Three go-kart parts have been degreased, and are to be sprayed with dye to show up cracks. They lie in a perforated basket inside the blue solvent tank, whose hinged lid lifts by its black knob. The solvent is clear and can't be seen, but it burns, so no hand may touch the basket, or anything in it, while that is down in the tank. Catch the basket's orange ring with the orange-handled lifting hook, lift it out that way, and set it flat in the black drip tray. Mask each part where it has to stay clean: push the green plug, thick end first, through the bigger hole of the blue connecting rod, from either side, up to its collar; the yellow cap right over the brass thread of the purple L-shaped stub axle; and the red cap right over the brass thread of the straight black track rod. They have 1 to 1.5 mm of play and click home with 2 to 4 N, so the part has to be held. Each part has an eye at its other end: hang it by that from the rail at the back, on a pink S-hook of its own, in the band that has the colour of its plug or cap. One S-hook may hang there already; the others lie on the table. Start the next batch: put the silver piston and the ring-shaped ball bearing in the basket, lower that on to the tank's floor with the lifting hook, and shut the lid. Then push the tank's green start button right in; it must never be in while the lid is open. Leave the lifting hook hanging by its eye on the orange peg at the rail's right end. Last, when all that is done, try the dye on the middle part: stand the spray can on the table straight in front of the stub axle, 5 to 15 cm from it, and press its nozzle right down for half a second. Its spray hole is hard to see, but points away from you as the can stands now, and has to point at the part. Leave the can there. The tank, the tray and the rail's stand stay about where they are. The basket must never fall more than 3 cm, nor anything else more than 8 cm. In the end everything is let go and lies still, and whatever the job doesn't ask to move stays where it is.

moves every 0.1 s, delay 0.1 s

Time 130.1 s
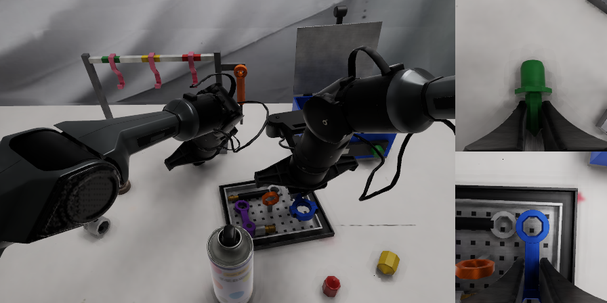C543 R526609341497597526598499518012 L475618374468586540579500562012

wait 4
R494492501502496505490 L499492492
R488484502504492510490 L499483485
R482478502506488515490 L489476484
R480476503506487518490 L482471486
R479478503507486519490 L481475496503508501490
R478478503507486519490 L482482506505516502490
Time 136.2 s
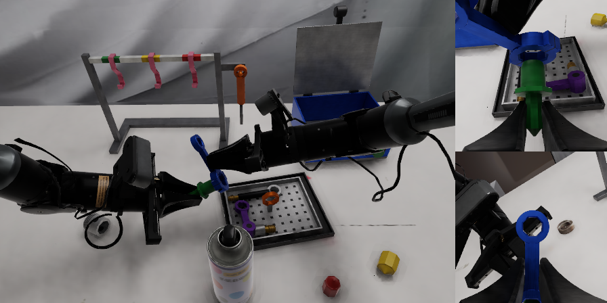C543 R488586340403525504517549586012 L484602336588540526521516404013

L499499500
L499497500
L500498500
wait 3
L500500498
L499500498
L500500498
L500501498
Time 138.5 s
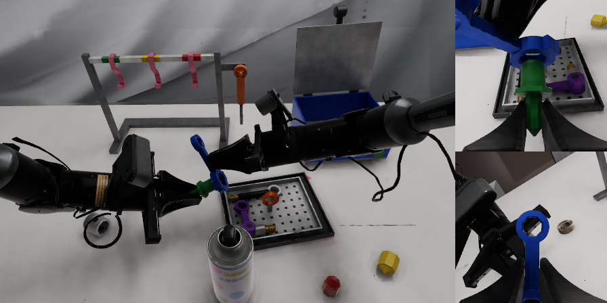C543 R488586340403525504517549586012 L484601335588540526521516404013

L510493501
L511492504
L513491503
L514490503
R498500499 L515489502502501498490
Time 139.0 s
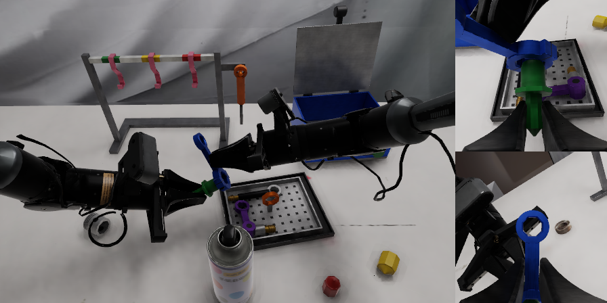C543 R489587341403526505518549585012 L486601336587542527523514404013

R497500498 L516488501502501497490
R496499497 L517487500502502497490
R498499498 L514489500502502497490
L510492500501502498490
L507495501
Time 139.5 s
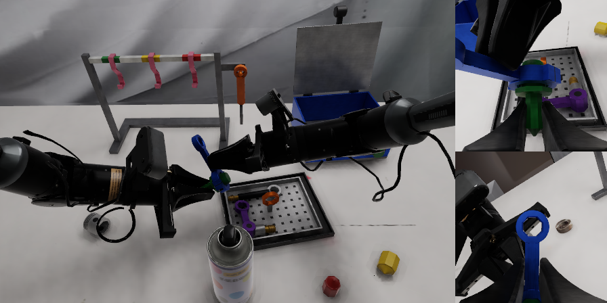C543 R489587341404526505517549585012 L489598336587541527523515404013

R501499501 L505495501
L505495501
L505496501
L505496501
L505496500
L504497500
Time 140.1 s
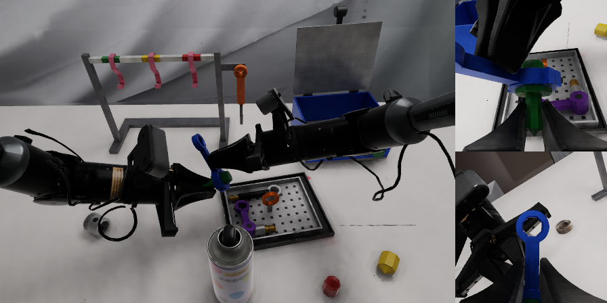C543 R489587341403526505517549586012 L490598337587541527523515404012

L503497499
L503497499
L502498499
L502498499
L502498499
L502498499
L502498499
L502498499
L502498499
L502498499
L502498499
L501498499
L501498499
L501499499
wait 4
L498500500
L494502500
L495501500
L495501500
L496501500501499500516
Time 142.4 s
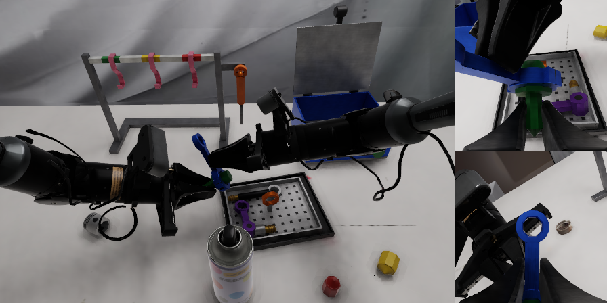C543 R489586341403525505517549586012 L490598337588540526522515404012

L496501500501499500516
L496502500501499500512
L493504503
L493504503
L494504503
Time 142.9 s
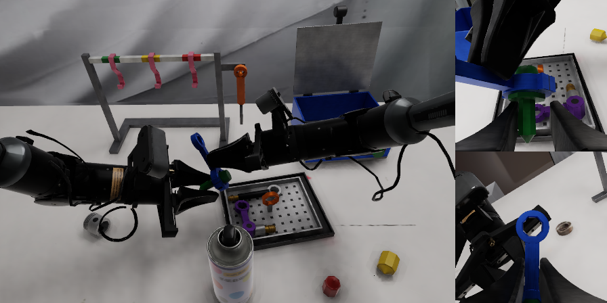C543 R488586341403525505517549586012 L491597336589538525521515403027

L494504503
R502501500 L495503503
L486499500
L477496496
R502500501 L471491502500494504500
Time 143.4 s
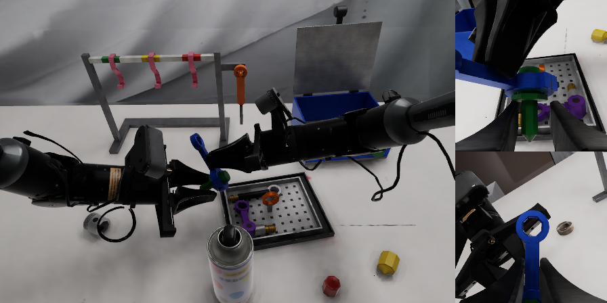C543 R488586341403525505517549586012 L489596336589537527522516404027

R502500501 L470490508501491506500
R502488503501503499490 L473490518501485508500
R503476504503506498490 L475492527501480510500
R503463506506509496490 L477493530500478509505
R502454507507511495490 L478492530499478507505
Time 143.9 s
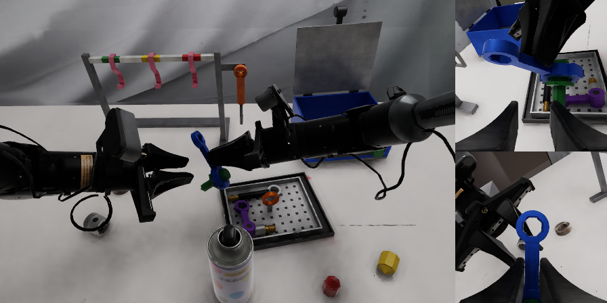C543 R489582341404528509522546586012 L478589343580541544538522410029

R502456506507511495490 L481493525498481506500
R502456507508513494490 L482490525498480505500
R503457508509515493490 L481487528498479504500
R503466507507513494490 L484488524499482503500
R504466508508514494490 L483485525498480502500
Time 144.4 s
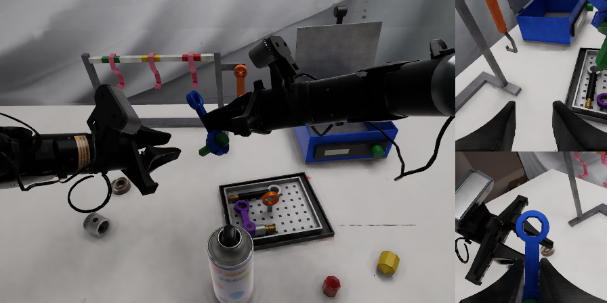C543 R489565344410533528539534586012 L472584353565545562558524422031

R505466510509516493490 L482482525497478501500
R506466511511518491490 L481478526496475499505
R507466512512519491490 L481477526495474498505
R508471513513520491490 L483478522494474497500
R508475515513521491490 L484479519493475496500
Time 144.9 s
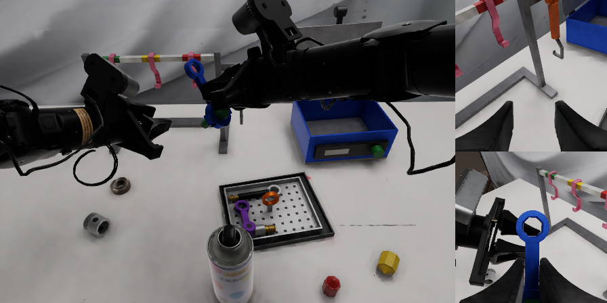C543 R490556346421539547557519580012 L467576361548546575577520439035

R509481515514522492490 L486481515492475495500
R510486515514522492490 L487482513491475494500
R511494515514522491490 L491484510490476493506
R511500514514521491490 L495484508489477492506
R511507514514521491490 L499486505488479491500
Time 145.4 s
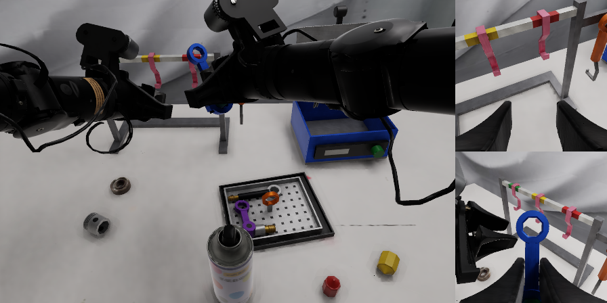C543 R491553350441538572577499564012 L464569367527550582593507465039

R510514514514520491490 L503490501486480490500
R510523515514520491490 L508496497484482490500
R510527514514521491490 L511500495483483491500
R509530513514520492490 L515504492482484491505
R509531512514518493490 L517505491482486491505
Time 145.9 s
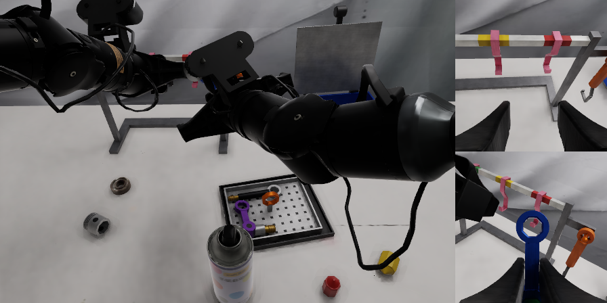C543 R493565354467533588589479541012 L468563367516560578599488488041

R508521510512513496490 L513506492485489494500
R507517508511511497490 L517506489484490494500
R506514507510510497490 L523506487482490493500
R505506506509508498490 L526506485481491493500
R503497504507505500490 L525506485483493494500
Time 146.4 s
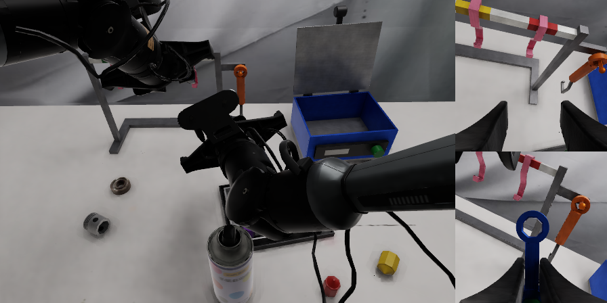C543 R495580356484527595592468524012 L477563364515572567597475505044

R502488504506503501490 L520507487485494496500
R502485504505502502490 L515507489488495497500
R502485504505502502490 L511507491489496498500
R502486504505502502490 L508506492491497499500
R501487503505501501490 L507505493492497500500
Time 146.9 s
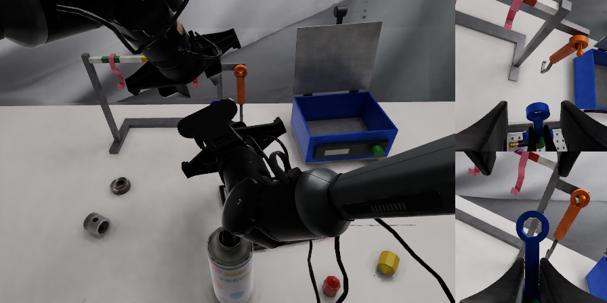C543 R495581357486525596592467521012 L486564361519580557593468515044

R500491502503501501490 L506505493493498501500
R500495501 L506505493493498501500
R500497500 L505505494493498501500
L504505494494498501500
L501505495495498501500
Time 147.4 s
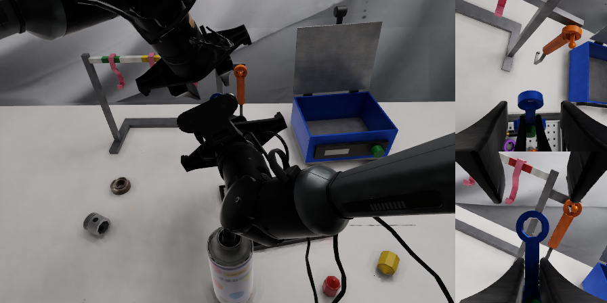C543 R496578357487521597592467519012 L490564359520583552592466518044

L499505495496498502500
L497505496497498502500
L497505497497499503500
L497504497498499503500
L497504497498499503500
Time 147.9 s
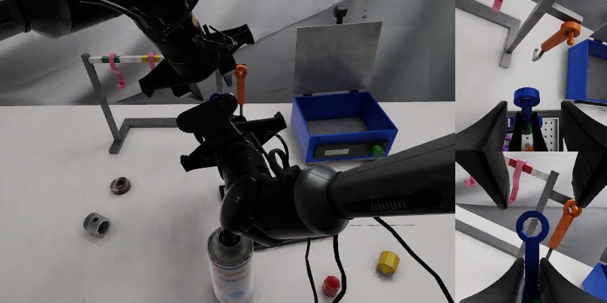C543 R495578357487521597592467519012 L491564359520584551592466519044

L497503497498499502500
L497502499
L498501500
hold
hold
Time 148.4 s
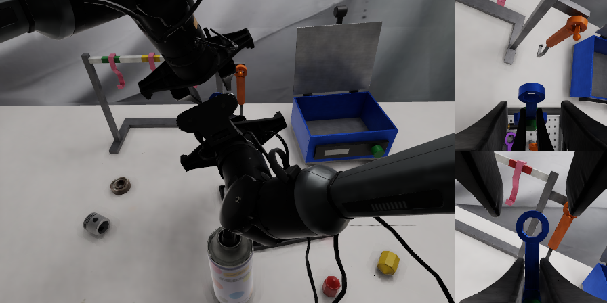C543 R495578357487521597592467519011 L490565358518585549592468521044

hold
hold
L500506505500500501500
L500511509499499502500
L500512509
L499512508
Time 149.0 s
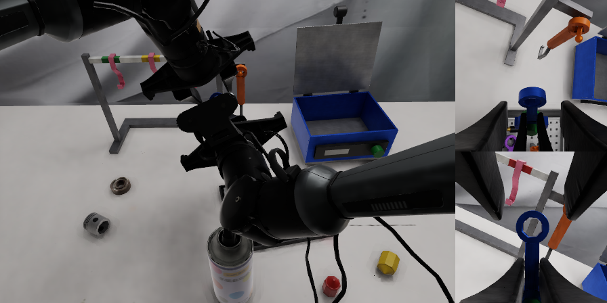C543 R496578357487521597592467519011 L491567359517586549593469521044

L499510506
L500508507
L501505506
L501505507
L501505508
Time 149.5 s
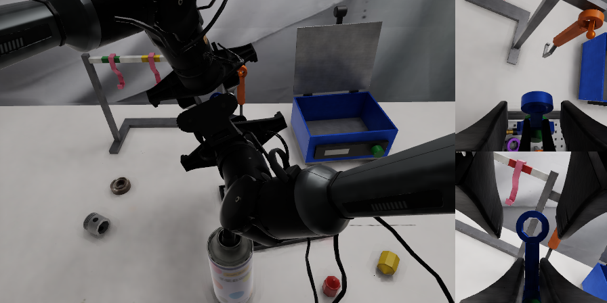C543 R496578357487521597592467519011 L491571360516587547593471522044

L502505509
L501505508
L500502507
L499499506
L499498505
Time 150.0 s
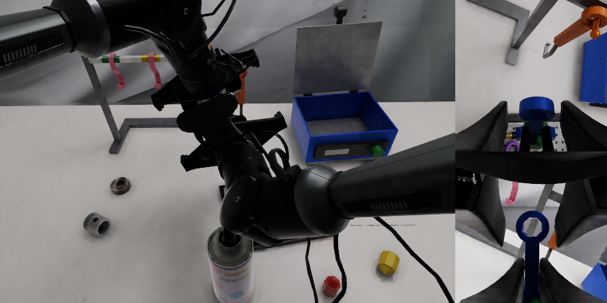C543 R496578357487521597592467519011 L492574362516587547593471522044

L499498505
L499498505502500499472
L499498505501500499472
L499499504501500499484
L498499503501499500490
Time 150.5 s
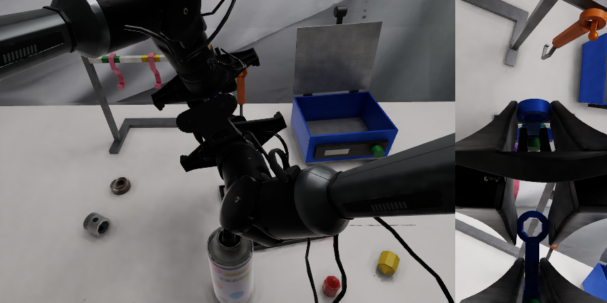C543 R495578357487521597592467520011 L492574362516587547593471521028

L498499503501499500490
L499499503501499500490
L499499503
L499499503
L499499502
L498499502
L499499502
L499499502
L499500502
L499499502
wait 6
R499500500500500500518
R499500500500500500518
R499500500500500500513
L505501492498503500490
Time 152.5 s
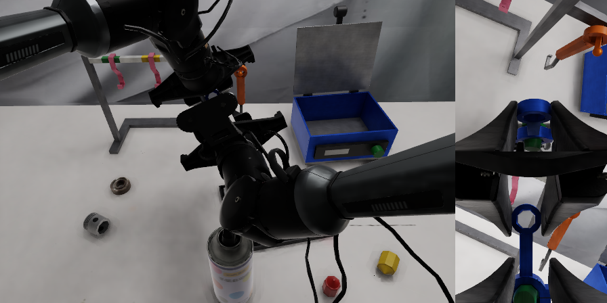C543 R496578357487521597592467519027 L489573365514585550593471524028

L509501489497504499490
L509501489497503499490
L507501491498503499490
L504501493
R501499490 L500500496
